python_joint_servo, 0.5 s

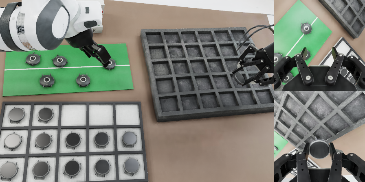R joints -9 -1 -10 -124 27 111 10, 496 -458 147, -2 46 -89, -65 -68 -34, 46. L joints -33 17 -4 -107 -28 137 28, 548 -15 128, 4 -43 -90, -68 -67 29, 70. Camera 3 -1 858, 51 -15 -85, -4 -99 15
right.servo_j([-0.152, -0.010, -0.175, -2.158, 0.469, 1.936, 0.182])
right.gripper.move(0.046)
left.servo_j([-0.577, 0.302, -0.069, -1.866, -0.495, 2.391, 0.483])
left.gripper.move(0.070)

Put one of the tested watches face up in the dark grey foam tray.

right.servo_j([-0.166, 0.013, -0.190, -2.176, 0.237, 2.091, 0.268])
right.gripper.move(0.007)
left.servo_j([-0.685, 0.443, 0.025, -1.672, -0.185, 2.214, 0.224])
